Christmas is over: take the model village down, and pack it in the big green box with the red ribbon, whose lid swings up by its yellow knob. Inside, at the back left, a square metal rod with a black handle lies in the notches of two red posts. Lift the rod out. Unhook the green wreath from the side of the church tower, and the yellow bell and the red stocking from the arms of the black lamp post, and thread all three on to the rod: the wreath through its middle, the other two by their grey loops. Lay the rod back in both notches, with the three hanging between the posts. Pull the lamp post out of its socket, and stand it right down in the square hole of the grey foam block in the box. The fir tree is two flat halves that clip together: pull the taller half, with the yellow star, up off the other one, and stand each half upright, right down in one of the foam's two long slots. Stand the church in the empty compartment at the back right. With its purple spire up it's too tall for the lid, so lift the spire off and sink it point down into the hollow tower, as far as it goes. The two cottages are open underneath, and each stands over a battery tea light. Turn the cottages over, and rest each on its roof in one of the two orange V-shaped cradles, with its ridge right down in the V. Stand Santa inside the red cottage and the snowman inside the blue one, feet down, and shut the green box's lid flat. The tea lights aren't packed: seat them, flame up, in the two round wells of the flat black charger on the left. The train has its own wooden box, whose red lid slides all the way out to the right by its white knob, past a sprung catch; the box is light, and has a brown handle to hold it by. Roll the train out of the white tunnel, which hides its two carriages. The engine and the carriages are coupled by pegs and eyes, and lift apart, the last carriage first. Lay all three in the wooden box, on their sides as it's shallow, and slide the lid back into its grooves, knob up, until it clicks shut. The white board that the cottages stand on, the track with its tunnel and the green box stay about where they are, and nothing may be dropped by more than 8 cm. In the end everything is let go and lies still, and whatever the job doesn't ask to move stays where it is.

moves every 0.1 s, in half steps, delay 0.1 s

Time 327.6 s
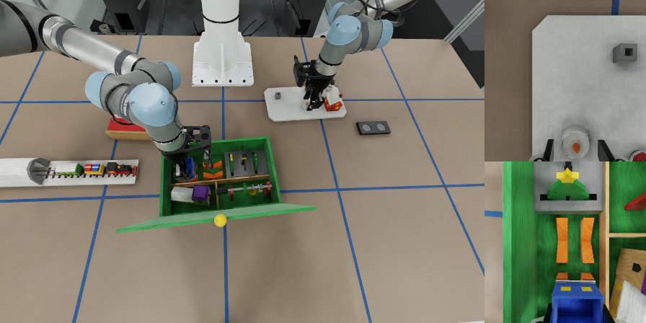C565 R463660316500600499512499401057 L576670394500600501489499599054

L498510500
L498510500
L498510500
L498510500
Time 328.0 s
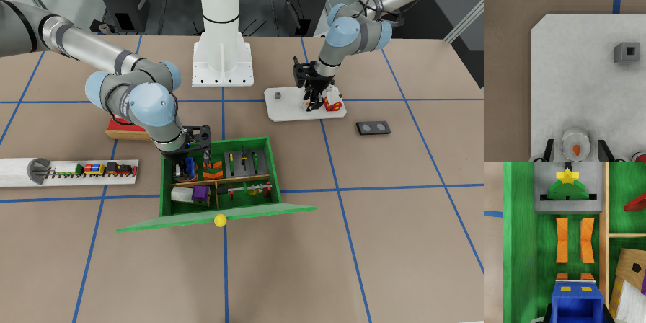C565 R463660316500600499512499401057 L576671394500600501489499599054

L498508500
L498506502
L500504502
L500502502500500500460
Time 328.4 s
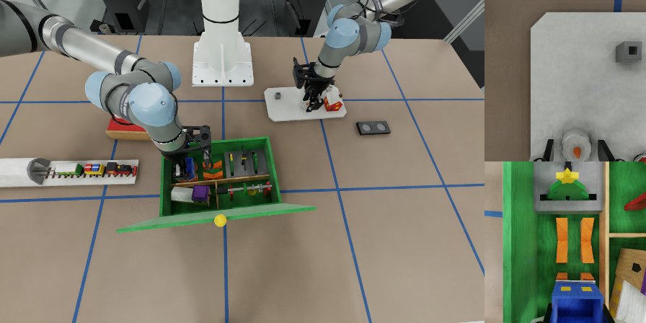C565 R463660316500600499512499401057 L576672394500600501489499599054

L500502500500500500460
L500500500500500500460
hold
L500500500500500500460
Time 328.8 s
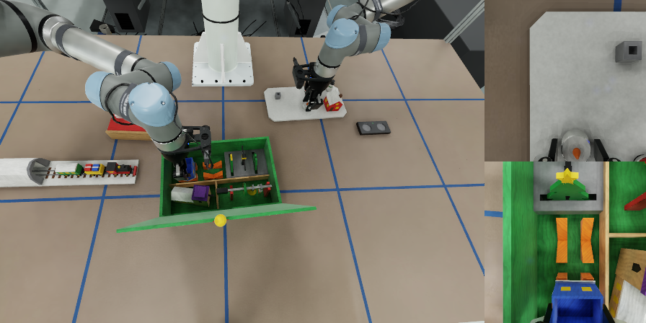C565 R463660316500600499512499401057 L576672394500600501489499599034

L500500500500500500466
L500500500500500500466
L500500500500500500466
hold
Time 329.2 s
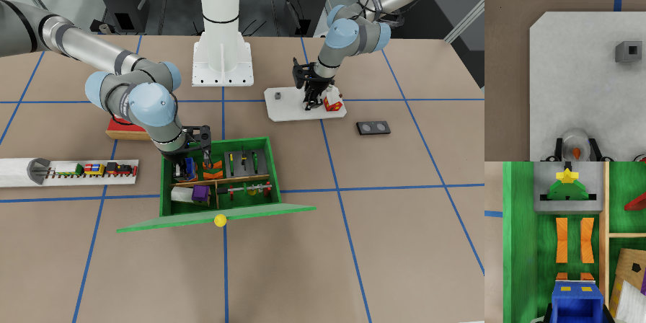C565 R463660316500600499512499401057 L576672394500600501489499599034

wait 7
R500500500500500500514
R500500500500500500509
R500500500500500500509
R500500500500500500509
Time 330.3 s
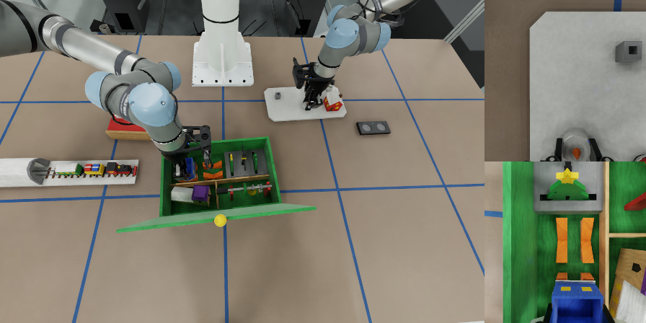C565 R463660316500600499512499401059 L576672394500600501489499599034

R500500500500500500506
hold
hold
hold
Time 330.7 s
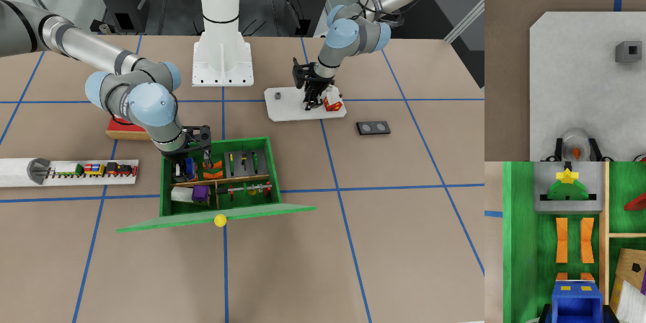C565 R463660316500600499512499401065 L576672394500600501489499599034

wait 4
R500472500 L502476498
R500442500 L507450497
R510404512502500488509 L533418488
R524374523502500478509 L559392478
R540368538505500462509 L585376469
R550374550505502452508 L602368464
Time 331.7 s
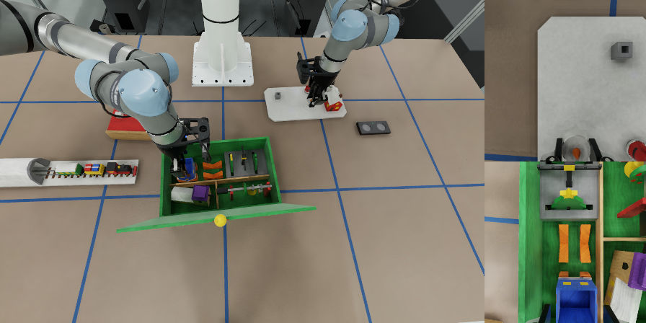C565 R464648317506600500512499401073 L580662392500600501489499599034

R546398547504502454500 L593392468
R539422542503502462500 L580418474
R531442532503500470500 L565444479
R524456527502500476500 L554460482
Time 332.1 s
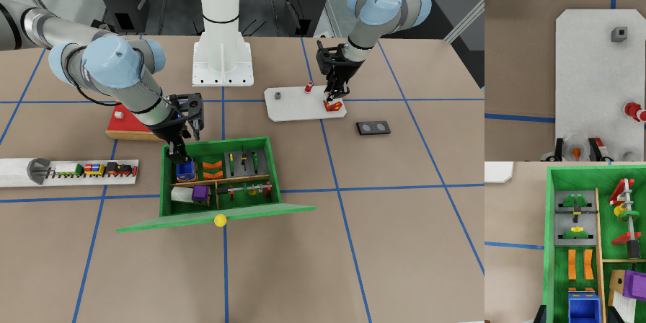C565 R470637322524597502511499401074 L590650388500600501489499599034

R520464522502500480500 L550470485
R519468520501500482500 L546474484
R519470520501500482500 L544476484
R517472517501500484500 L539478487
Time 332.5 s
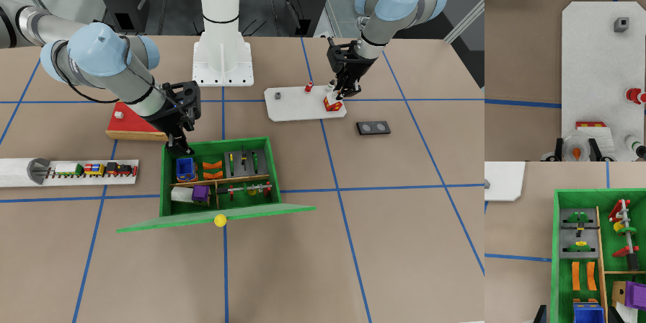C565 R473633325532595502511499401074 L596647386500600501489499599034

R515472517501502484500 L541484485
R515472517503502484500 L541488485
R517472517503502484500 L543492486
R517472517503500484500 L548496484
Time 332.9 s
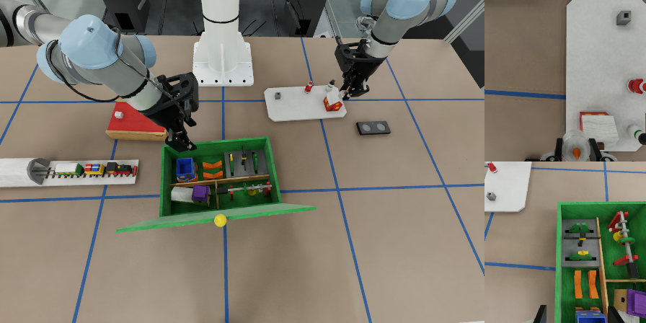C565 R475629327538592503511499401074 L601645384500600501489499599034

R517470517501500482500 L550498485
R517470517501500482500 L550498483
R517470519501500482500 L550500483
R515472517501500484500 L546500484
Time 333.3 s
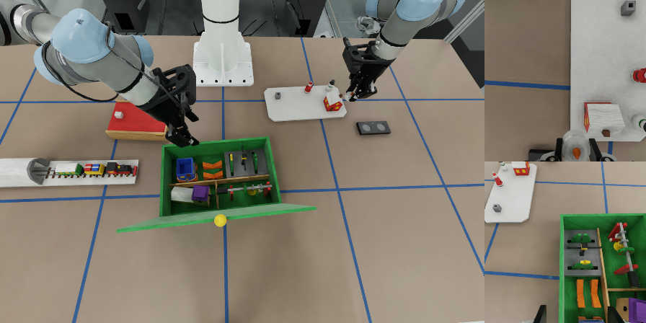C565 R477626329544590503511498401074 L606644383500600501489499599034

R517474517501500484500 L545504486
R517474517501502484500 L545506486
R517474517501502484500 L545510486
R519474518503502484500 L545512486
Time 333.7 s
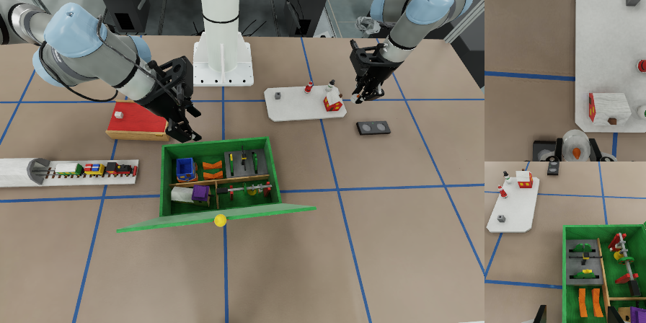C565 R479623331550586503510498401074 L612645381500600501489499599034

R519476518503500482500 L546514484
R521476520503500482500 L548514484
R519478520503500482500 L548516484
R517482517503500484500 L543514486
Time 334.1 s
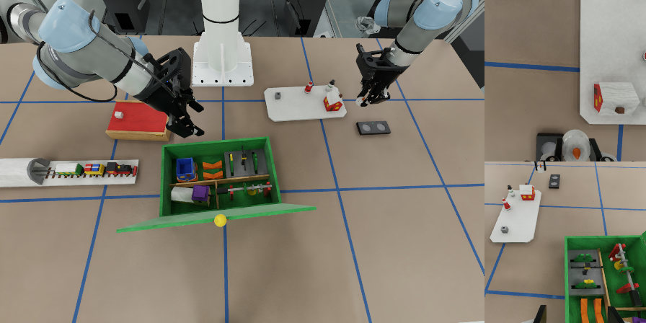C565 R481619332557582504510498400074 L617647379500600501489499599034

R517482517501500484500 L541518487
R517484517501500484500 L541520487
R519486518501500484500 L541524487
R519486516503500484500 L541526487
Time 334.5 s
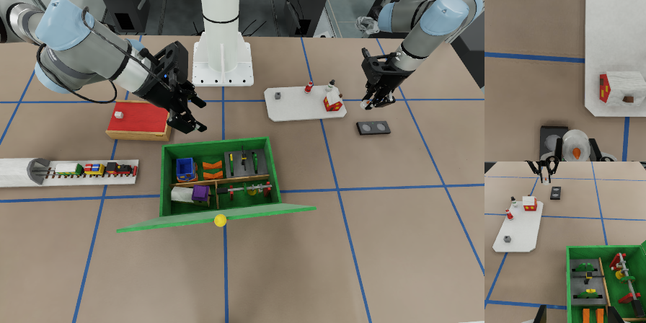C565 R483617334562578504509498400074 L622649377500600501489499599034

R521486516503500484500 L541526487
R521486516503500484500 L541528487
R521486518503500484500 L541528487
R519488516503500484500 L537524488
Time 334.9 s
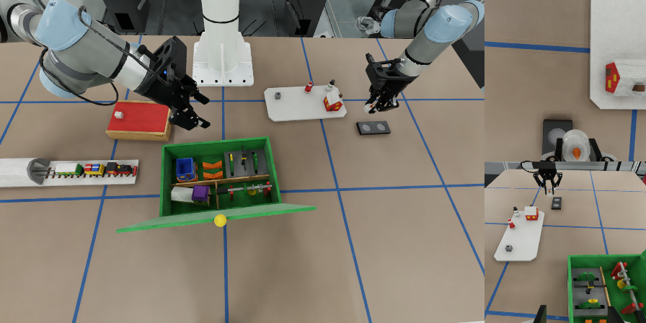C565 R486615336567574505509498400074 L626652376500600501489499599034

R521488516503500482500 L535526488
R525488517502502480500 L535526488
R529486520502502476500 L535528486
R531486520503502474500 L535528486
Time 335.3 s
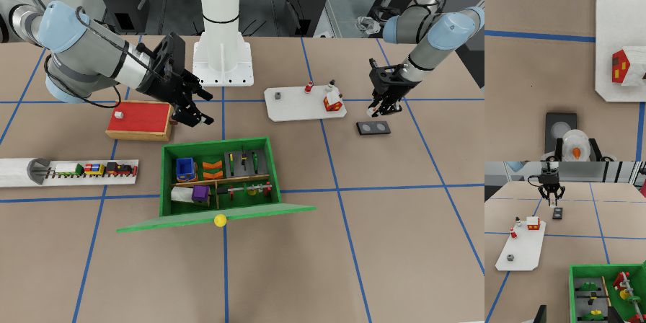C565 R489613337573568505509498400074 L631655374500600501489499599034

R531486520503502474500 L535528486
R535488521503500472500 L526520491
R539488521503500470500 L518514493
R545488522504500468500 L511508496
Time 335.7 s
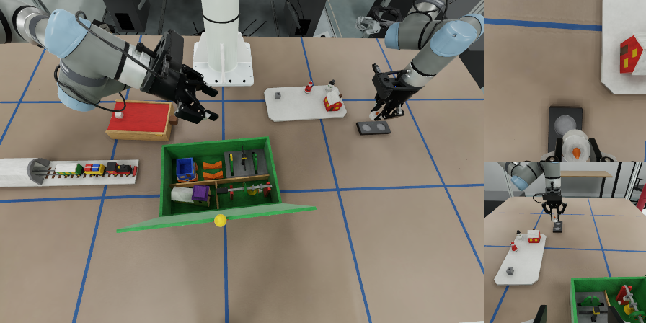C565 R492611339580560505508498400074 L634659373500600501489499599034

R543490520503500470500 L505504497
R545492520504500468500
R545496519504502468500
R547496519504502466500
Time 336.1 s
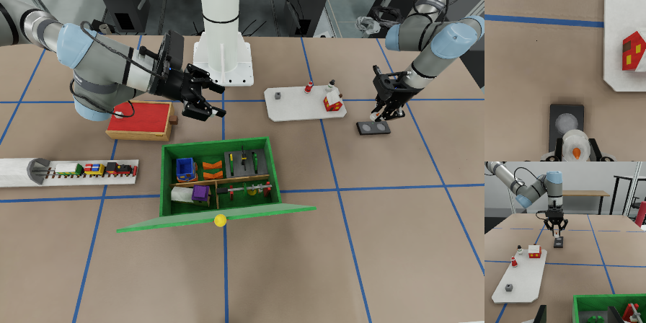C565 R498610342587549505507498400074 L635659373500600501489499599034

R545498519504502468500
R547498519504500468500
R545498519504500468500
R543498518504500468500
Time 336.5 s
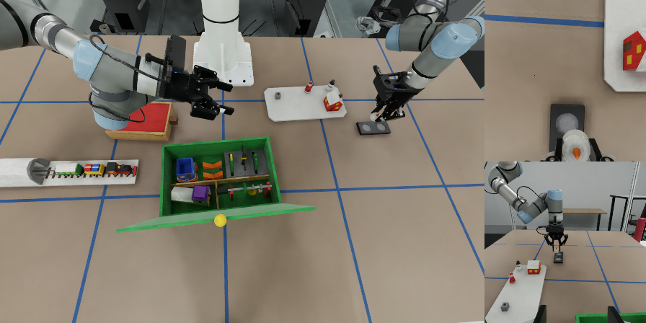C565 R503609343593536505506498400074 L635659373500600501489499599034

R542498516503500470500
R536500515503500474500
R532500514502500478500
R530500512502500480500
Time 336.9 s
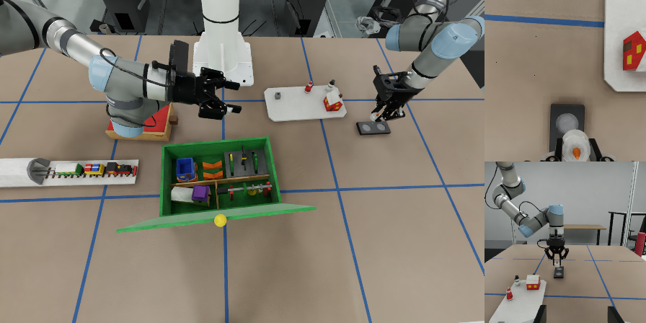C565 R508609345597525506506499400074 L635659373500600501489499599034

R528500511502500480500
R526500511503502482500
R524500511503502482500
R523500510503500484500
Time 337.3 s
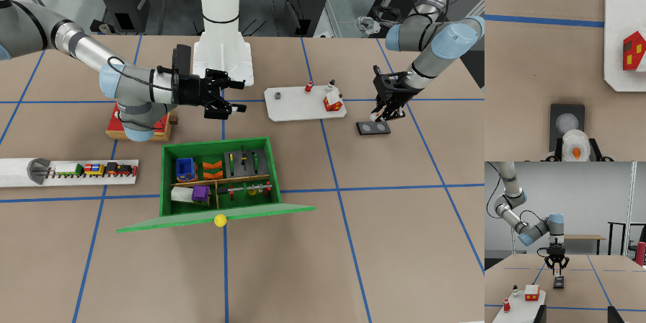C565 R511609346598517505506499400074 L635659373500600501489499599034

R521500510503500486500
R519500510502500488500
R517500509502500488500
R513500506501500492500
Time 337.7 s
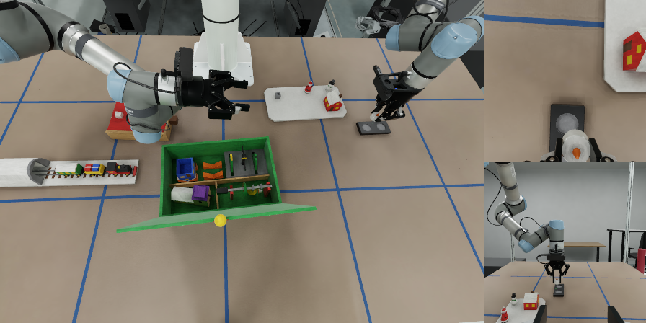C565 R513609347599511505505499400074 L635659373500600501489499599034

R513500506501500492500
R513502506501500492500
R511502506501500494500
R511502506501500494500
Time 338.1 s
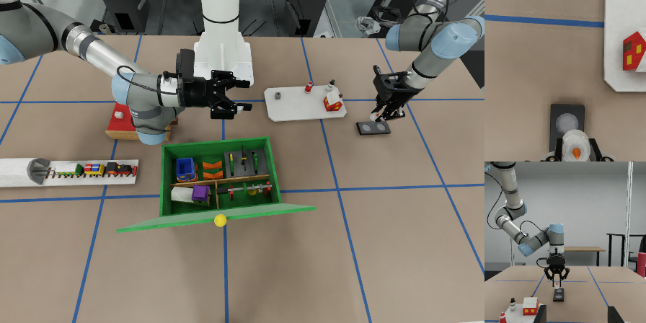C565 R514609347600508505505499400074 L635659373500600501489499599034

R511500506501500494500
R511500506501500494500
R511500506501500494500
R511500506501500494500
